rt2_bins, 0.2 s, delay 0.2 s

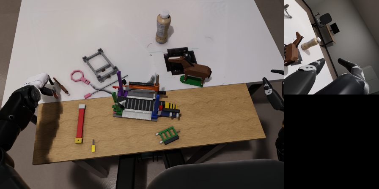R 428 -340 317, 85 53 -2, 25 -37 89, 24, tips -1 93 171, -1 138 178, -14 100 120, -32 100 120, -50 102 118. L 576 405 69, 11 -26 -96, 95 31 2, 31, tips -1 98 165, -5 145 174, 7 102 116, 26 106 115, 44 111 111. Camera 117 64 872, 44 -3 -90, -8 -100 0

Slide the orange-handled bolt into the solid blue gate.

0 128 128 128 128 128 128 178 128 128 128 128 128 128 128 128 128 128 128 128 128 128 128 125 130 125 130 130 130 178 128 128 128 128 128 128 128 128 128 128 128 128 128 128 128
